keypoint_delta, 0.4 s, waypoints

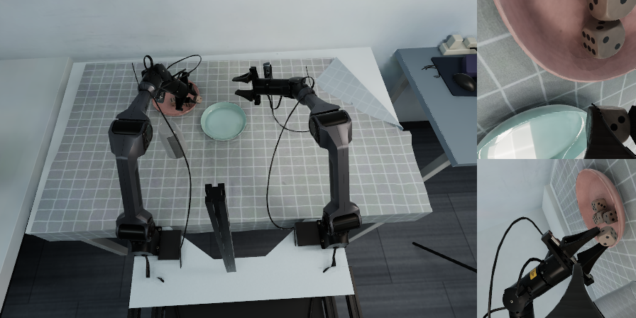R -19 794 711, -93 25 26, 15 92 -35, 47. L -196 860 712, 39 88 28, 17 -37 91, 25. Camera 937, -2 89 46, 100 2 0

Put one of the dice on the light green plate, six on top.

R500500500501504498499496502 L508487503537483481557461526
